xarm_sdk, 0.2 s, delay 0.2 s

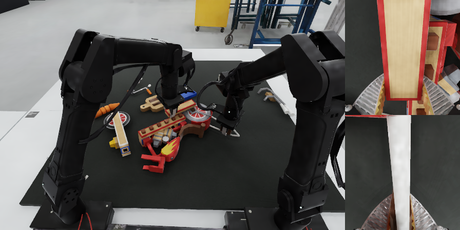R 327 -186 37, 8 0 -100, 81 -59 6, 13. L 350 39 110, 11 3 -99, -82 -56 -11, 31. Camera -195 -3 566, 75 4 -66, 4 -100 -1
right.set_servo_cartesian([326.6, -185.7, 36.8, 176.6, -2.7, 54.1])
right.set_gripper_position(118)
left.set_servo_cartesian([349.9, 39.2, 110.0, -173.8, -1.9, -55.6])
left.set_gripper_position(290)

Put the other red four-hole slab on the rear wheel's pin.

right.set_servo_cartesian([326.5, -185.4, 36.6, 176.6, -2.7, 54.1])
right.set_gripper_position(0)
left.set_servo_cartesian([346.9, 37.7, 113.5, -174.5, -2.2, -55.4])
left.set_gripper_position(0)
